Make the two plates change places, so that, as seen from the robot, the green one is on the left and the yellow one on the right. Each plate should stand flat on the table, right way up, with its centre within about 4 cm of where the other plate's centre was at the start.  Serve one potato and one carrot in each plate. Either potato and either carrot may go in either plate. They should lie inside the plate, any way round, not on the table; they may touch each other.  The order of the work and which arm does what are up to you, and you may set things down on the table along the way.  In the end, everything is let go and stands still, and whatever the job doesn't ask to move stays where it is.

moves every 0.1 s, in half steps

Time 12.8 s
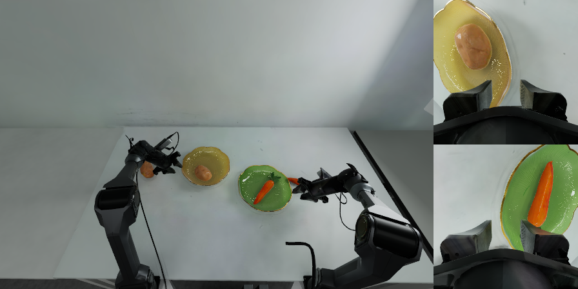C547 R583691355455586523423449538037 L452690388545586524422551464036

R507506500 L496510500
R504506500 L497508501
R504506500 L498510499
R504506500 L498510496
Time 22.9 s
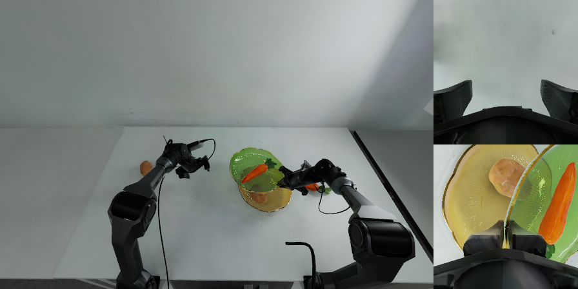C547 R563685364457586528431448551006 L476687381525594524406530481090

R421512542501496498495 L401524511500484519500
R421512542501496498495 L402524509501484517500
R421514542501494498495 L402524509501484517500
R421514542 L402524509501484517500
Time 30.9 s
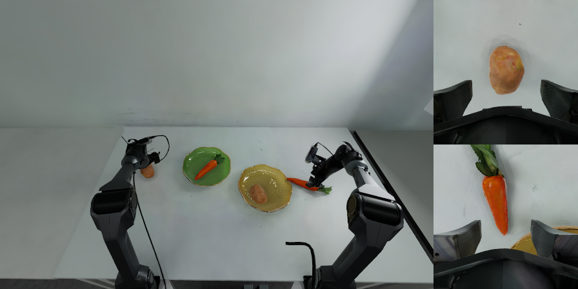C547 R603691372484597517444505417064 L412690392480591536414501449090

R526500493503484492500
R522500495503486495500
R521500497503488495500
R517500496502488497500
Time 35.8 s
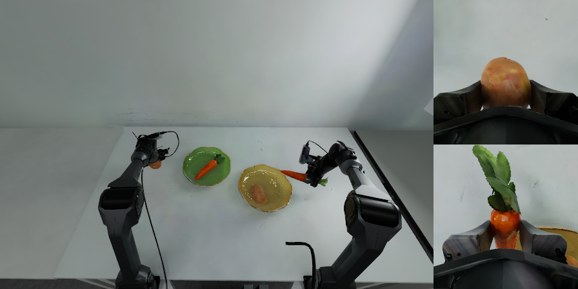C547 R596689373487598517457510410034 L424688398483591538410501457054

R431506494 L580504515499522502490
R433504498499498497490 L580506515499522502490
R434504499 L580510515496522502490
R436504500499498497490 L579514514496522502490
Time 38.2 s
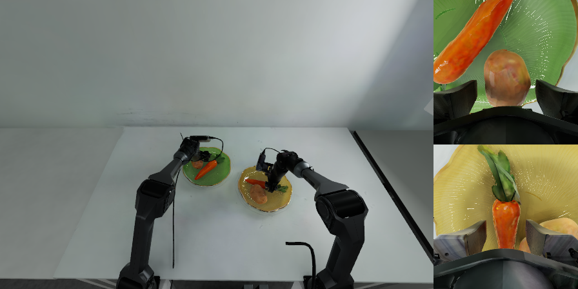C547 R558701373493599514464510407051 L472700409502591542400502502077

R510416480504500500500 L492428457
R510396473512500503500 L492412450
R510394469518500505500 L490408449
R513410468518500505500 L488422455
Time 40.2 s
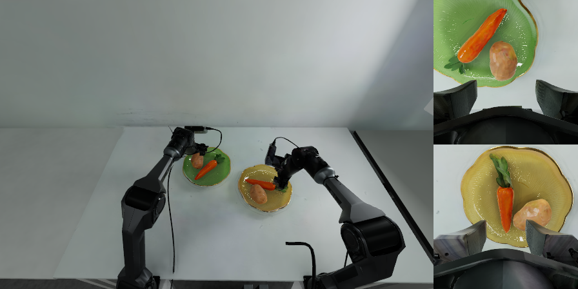C547 R560676365490596527463521409051 L470676399502591542400501503077

hold
hold
hold
hold
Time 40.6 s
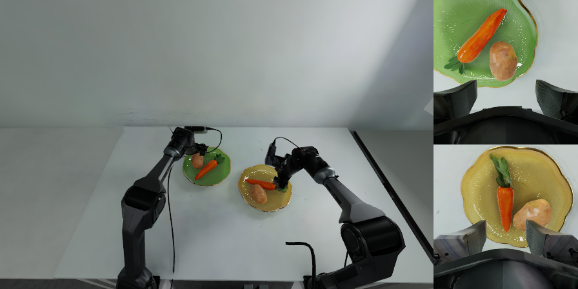C547 R560676365490596527463521409051 L470676399502591541400501503077

done
